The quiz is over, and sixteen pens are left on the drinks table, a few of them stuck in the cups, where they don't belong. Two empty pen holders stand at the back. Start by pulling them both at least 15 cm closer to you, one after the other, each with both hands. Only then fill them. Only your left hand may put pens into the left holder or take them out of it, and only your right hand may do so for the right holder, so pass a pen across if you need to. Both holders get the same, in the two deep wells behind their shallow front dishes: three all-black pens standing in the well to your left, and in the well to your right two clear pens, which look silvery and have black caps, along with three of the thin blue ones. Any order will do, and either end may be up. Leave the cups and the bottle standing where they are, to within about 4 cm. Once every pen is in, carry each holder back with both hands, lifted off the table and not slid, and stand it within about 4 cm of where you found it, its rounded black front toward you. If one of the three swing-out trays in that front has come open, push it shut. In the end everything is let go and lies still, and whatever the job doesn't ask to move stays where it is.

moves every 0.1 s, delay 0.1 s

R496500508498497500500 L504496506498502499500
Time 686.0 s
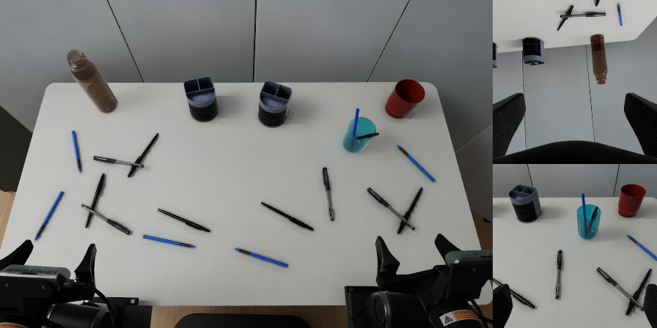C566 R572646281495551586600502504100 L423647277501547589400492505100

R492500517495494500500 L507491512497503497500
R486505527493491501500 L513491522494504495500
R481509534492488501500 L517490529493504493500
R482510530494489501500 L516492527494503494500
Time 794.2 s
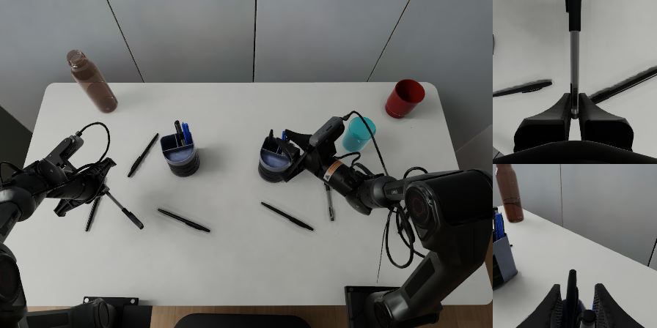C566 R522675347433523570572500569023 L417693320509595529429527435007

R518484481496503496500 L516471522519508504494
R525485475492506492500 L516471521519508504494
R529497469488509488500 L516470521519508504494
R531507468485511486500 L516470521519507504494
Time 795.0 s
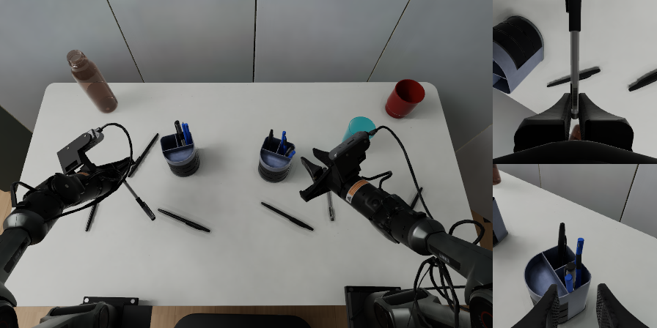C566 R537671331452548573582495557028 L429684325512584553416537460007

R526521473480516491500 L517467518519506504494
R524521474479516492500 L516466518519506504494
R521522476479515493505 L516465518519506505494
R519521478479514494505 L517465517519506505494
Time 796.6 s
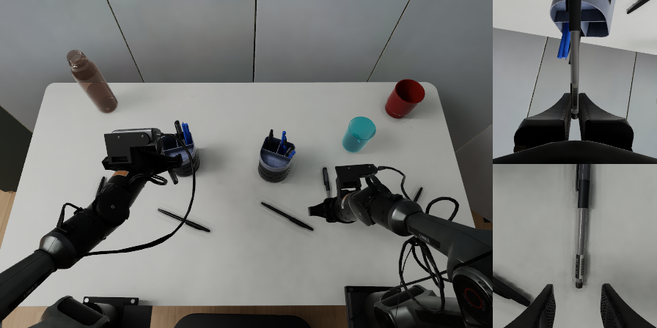C566 R556703309499598519600499508034 L455661337516548586402520507007

R502523500 L521465520514500508494
R503520499 L519468519513499507494
R503515498 L514472516510499504494
R503511497 L511474514509498503494
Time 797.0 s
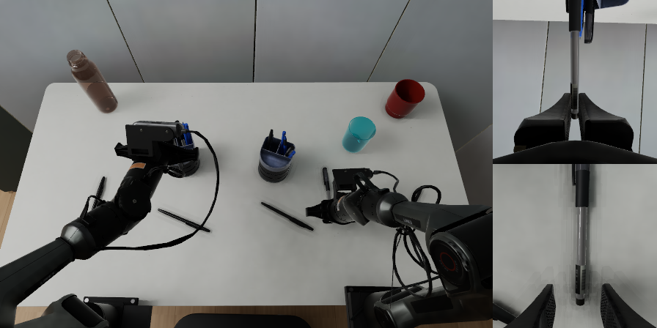C566 R556710310499598517600500506034 L462656341513541590401508511007

R503509497 L509476513508498502494
R504508496 L509477513508498502494
R504507496 L508478512507498501494
R504506496 L507480512507498500494
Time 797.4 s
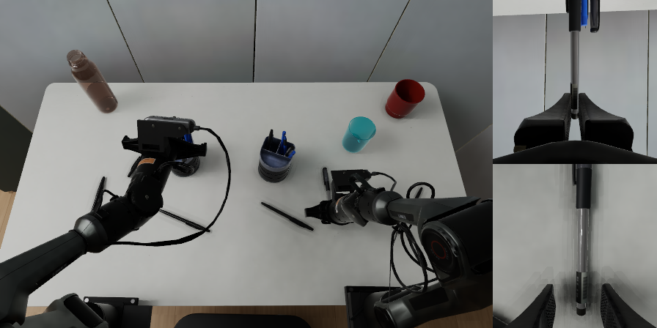C566 R556712310499598518600500506034 L465655344511538592401502511007

R504505496 L506482512506498499494
R504505495 L505483512506498499494
R504505495 L505482511506499499494
R504504495 L504481509506499498494
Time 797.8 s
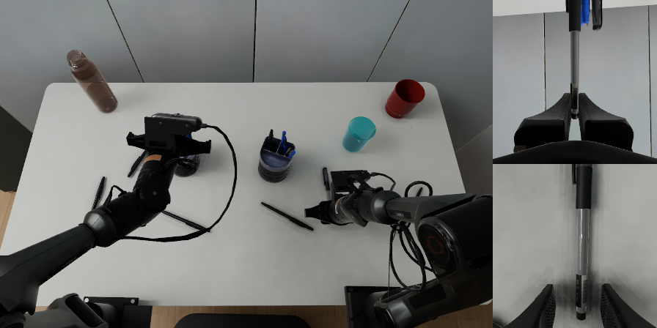C566 R556714310499598518600500506034 L467655346510537592401498511007

R504502496 L503480507506499497494
R504502496 L502480506506499497494
R504502495 L502480506506498497494
R503502496 L501480506505498497494
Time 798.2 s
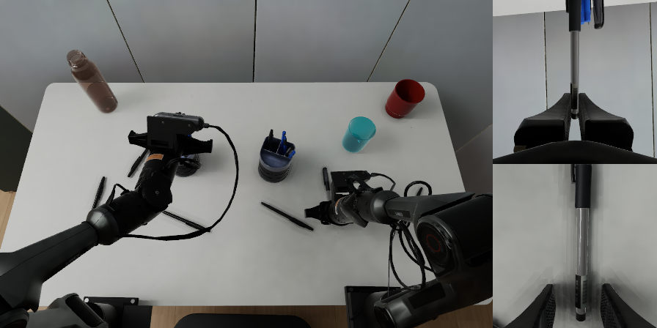C566 R556714310499598518600500506034 L467655347510536593401498511007

R503501497 L501484505504499497494
R502501498 L500490502502499498494
R502500498 L499495500
L499496500
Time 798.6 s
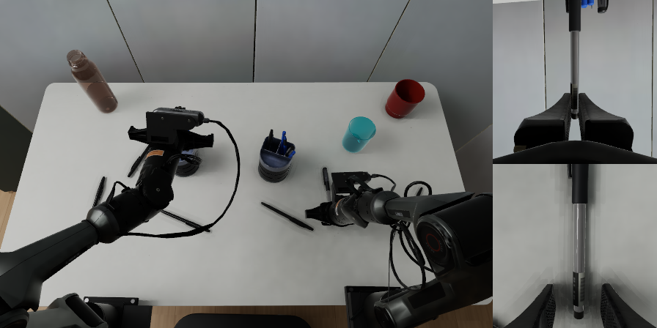C566 R557714310500599517600499505034 L468652348510533594401499510007

L500497500
L500497500
L500498499
hold
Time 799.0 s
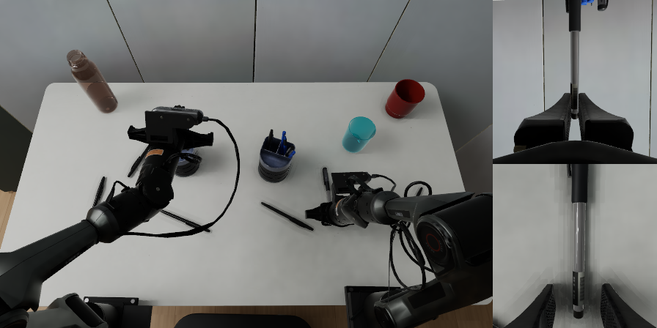C566 R557714309500599517600499505034 L468651349509532594400500510007

hold
hold
hold
R500500500500501500467 L498501504
R500500500500501500467 L497502508
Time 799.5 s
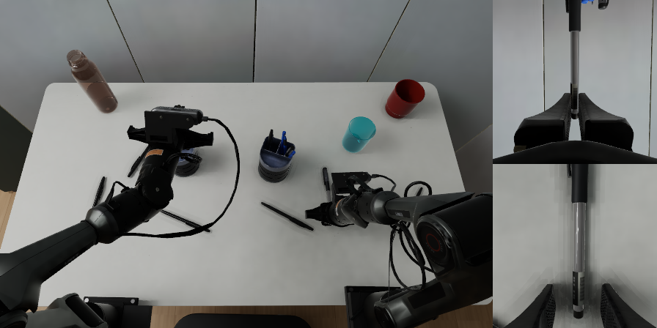C566 R557714309500599517600499505027 L468650348509532594400500510007

R500501500500500500480 L495503516
R499501501500500500494 L495505522
R499500501500499500494 L495508523
R499499500500499500494 L496510522
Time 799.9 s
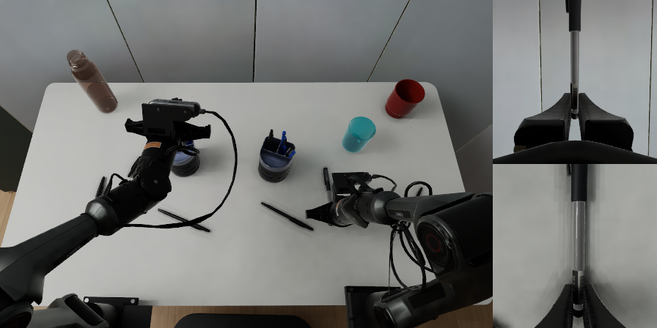C566 R557714309500599517600499504007 L466649353509531595400500509007

R499494501 L497512516
R499489501 L498513512
R499482502501501501494 L500518507
R498477504501502501494 L500521504
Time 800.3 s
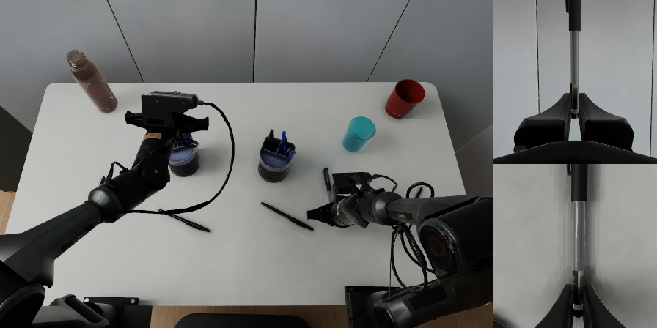C566 R557713308501599516600498505007 L465651358509531595400500510007

R495474507501507503494 L500526502
R493474509500510504494 L498531501
R492477509499512505494 L498537501499500500494
R491480508499513506494 L498540500
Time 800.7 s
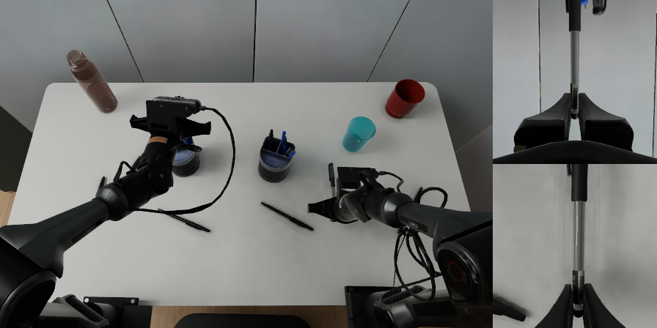C566 R557706310500599515600500497007 L466658358510531594401500511007

R491483507498513507494 L499539500
R491484507498514507494 L498538500
R490485508498514507494 L498532500
R490485508498514508494 L498528499
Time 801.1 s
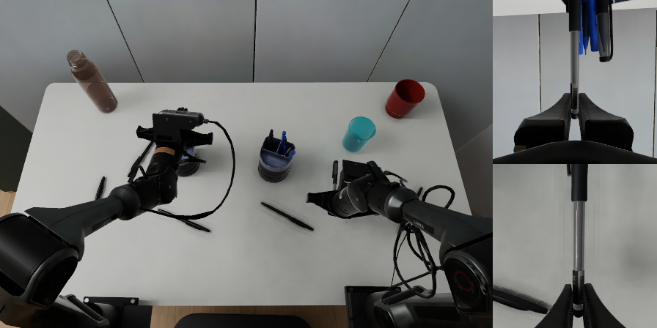C566 R555702311497599512598506482007 L466669358510531594401500511007

R490485507498514508494 L499520499
R489485506498514508494 L498514499
R488485506498514509494 L498510499499500500518
R488485507498514509494 L498509499499500501518
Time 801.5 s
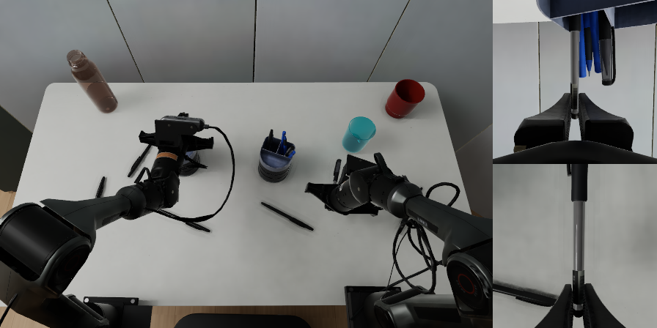C566 R552698312491599509594511468007 L466673358510531595401500510009

R488485507498514509494 L498501493499500501513
R488485507498514509494 L497493487498501501500
R488485506498514509494 L505492481494507504500
R487485506497513510494 L513494478491513507500
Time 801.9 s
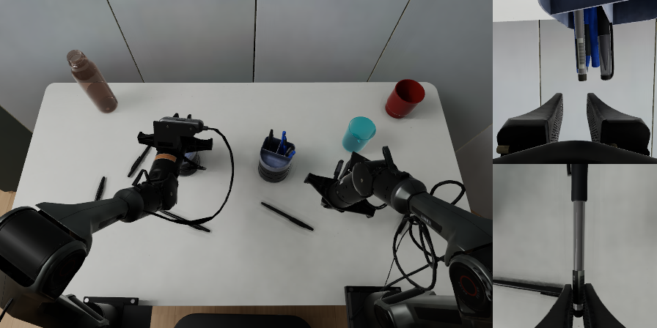C566 R549695312484599507587517454007 L465671356511531595401500511024

R487484506497513510494 L519502478488518510500
R487484507497513510494 L521508478488520512500
R486483507497513510494 L520510478488521514505
R486483507497513510494 L517510480489520514505
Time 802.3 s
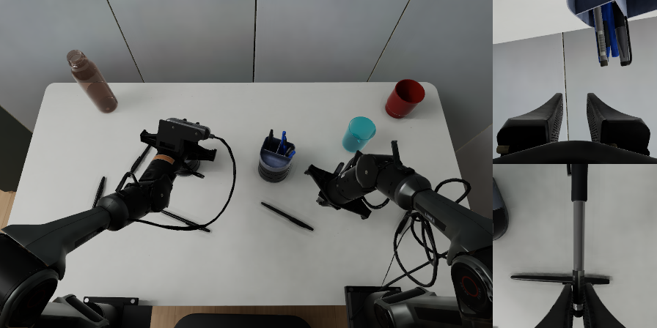C566 R546692313476597505578522442007 L472669349525542587405494530025

R486483507497513510494 L514509481490519515500
R486483507497512511494 L512509482491519515500
R486482507497512511494 L510510481491519515500
R486482507497512511494 L509511481491518516500
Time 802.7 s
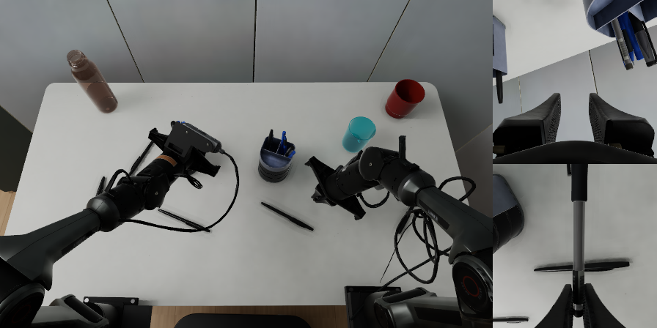C566 R542688314467595503567525430007 L477671342536555575416484552028

R486481507497512511494 L507512480491517516506
R486481507497512511494 L505513480491517517506
R486480507497512511494 L503514479492517517500
R486480508497511511494 L502515478492517518500
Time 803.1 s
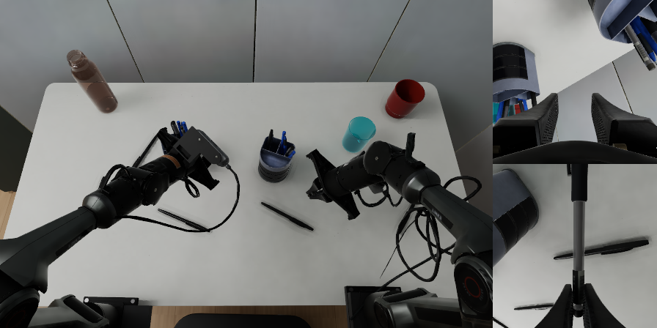C566 R539685315458591503555528421007 L479674336539568562432476569033

R486479508497511512494 L502516477492517518500
R486479508497511512494 L502516477491517518500
R486479508497511512494 L501517477491517518500
R485478508496511512494 L500519476491517518500
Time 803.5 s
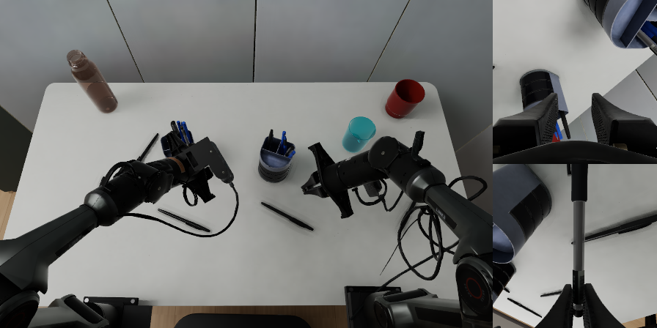C566 R535680316449586504542529414007 L480677329537579550451471582033

R486477508496510512494 L498523475490517519500
R486477509496510512494 L497525475490516519500
R486477509497510513494 L496525474490516519500
R487476509497510513494 L496525474490516519500
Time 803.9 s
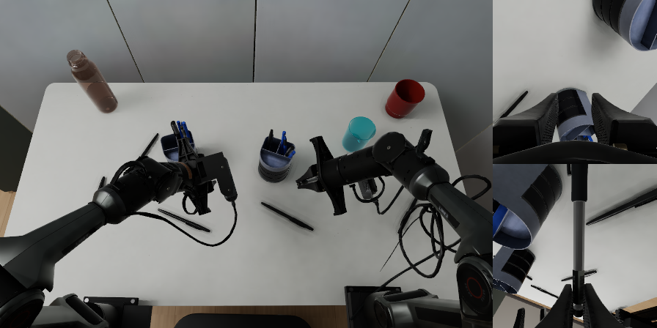C566 R531676318440580505529527408007 L481681322530588537474471592033

R487476509497510513494 L495524474490517520500
R487475509496510513494 L494524474490517520500
R487475510496509513494 L493524473490517520500
R488474511496509513494 L492525473490516520500
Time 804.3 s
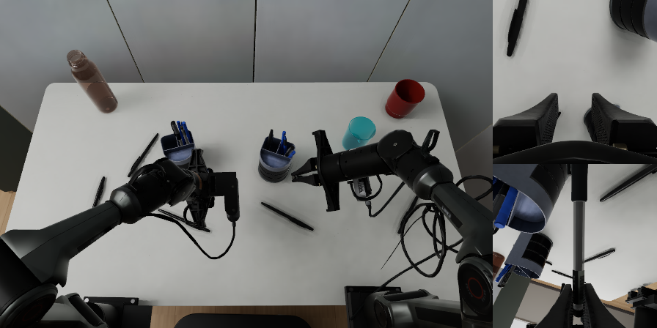C566 R528671319432573508515525404007 L480687314518595524497476597033

R488474511496509514494 L491525473490516520500
R488475511496509514494 L490525473491517520500
R489475511496509514494 L488526473491517520500
R489474512496508514494 L487527473491517520500
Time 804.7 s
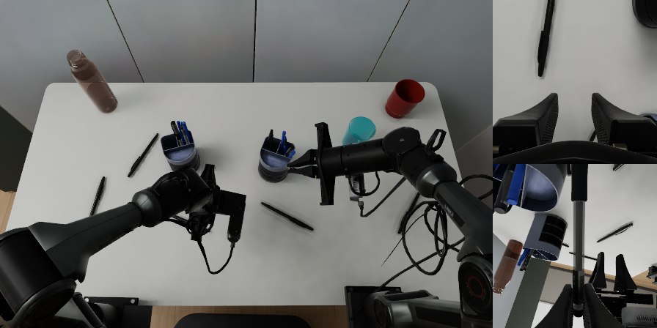C566 R525665322424564511503521402007 L479693306503599514519486597033

R490474512496508514494 L487531477492514518500
R490475513496508514494 L487534480492512516500
R490476514496508514494 L488533487494507511500
R491476515495508514494 L488532492496504508500
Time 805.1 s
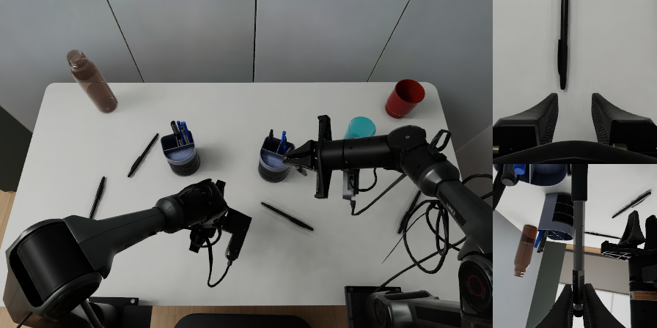C566 R522659325417554516492515402007 L478701300490599508535496594033

R492476516495508514494 L490529495498502505500
R492477516495507514494 L493527497499501503500
R494482512497505511494 L493520497498500503500
R495485512498504510494 L492515496498499503500
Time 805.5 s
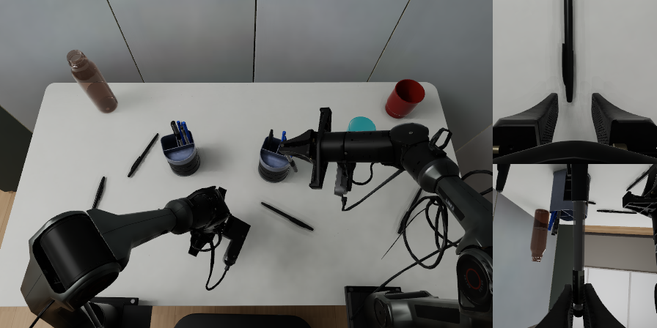C566 R520654329413545520482508402007 L477708299487599507539498592033

R496486512498504509494 L492513496498499503500
R496486512498504509494 L491512496498499504500
R496487511499503508494 L490512496498499504500
R497490511499503507494 L491511496498499504500
